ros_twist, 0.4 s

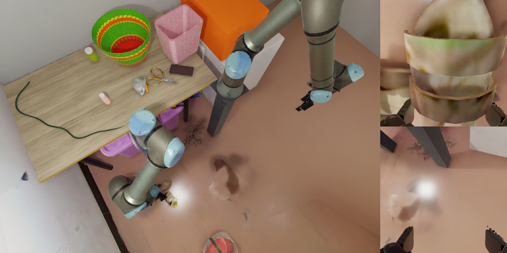R -307 -546 774, 11 26 -96, 32 -92 -22, 88. L -178 425 33, 9 -51 -85, 98 18 0, 87. Camera -349 259 1777, 28 -19 -94, -57 -82 0

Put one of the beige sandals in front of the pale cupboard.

right_twist: {linear: {x: 0.000, y: 0.000, z: 0.000}, angular: {x: 0.00, y: 0.00, z: 0.00}}
right_gripper: {position: 0.088}
left_twist: {linear: {x: 0.000, y: -0.001, z: 0.004}, angular: {x: 0.01, y: 0.00, z: 0.00}}
left_gripper: {position: 0.066}
